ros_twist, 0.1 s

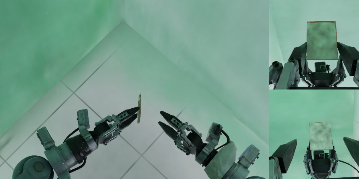R 302 -35 243, 64 76 -9, -13 -1 -99, 78. L 316 33 237, 56 -82 -10, 13 -3 99, 49. Camera 107 30 1192, 27 1 -96, 2 -100 0

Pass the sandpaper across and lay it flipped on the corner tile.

right_twist: {linear: {x: -0.009, y: 0.021, z: 0.000}, angular: {x: 0.04, y: 0.02, z: 0.01}}
right_gripper: {position: 0.077}
left_twist: {linear: {x: -0.005, y: -0.008, z: 0.008}, angular: {x: -0.04, y: 0.05, z: -0.01}}
left_gripper: {position: 0.007}
